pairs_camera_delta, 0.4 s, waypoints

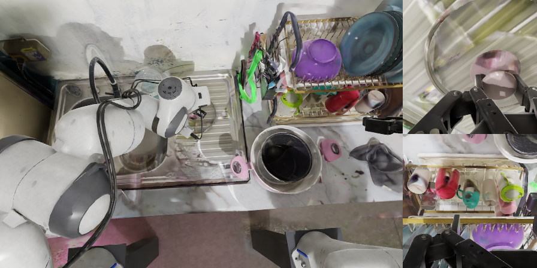R 442 -34 599, -3 -17 98, -100 6 -2, 87. L -28 -99 1011, 17 8 98, -80 -57 19, 41. Camera 1101, 0 -31 -95

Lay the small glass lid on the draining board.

L: position x=+3 y=-7 z=+0 rotation rx=+1.0 ry=-0.4 rz=+0.7 grip=-40
